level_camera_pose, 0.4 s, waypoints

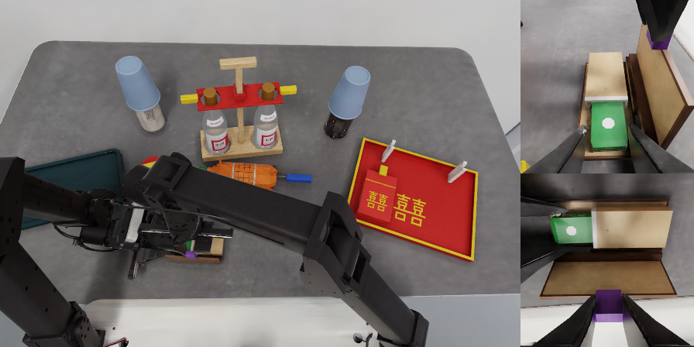R -120 664 167, -1 98 -22, 100 -1 -7, 20. L -167 734 198, 91 41 -6, -7 1 -100, 32. Camera 747, 3 89 46, 100 -3 0
R470666292499598478600499493020 L458684300591541494493501400032

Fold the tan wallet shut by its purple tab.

R471668299499598482600500492015 L448679300592540495494500400031
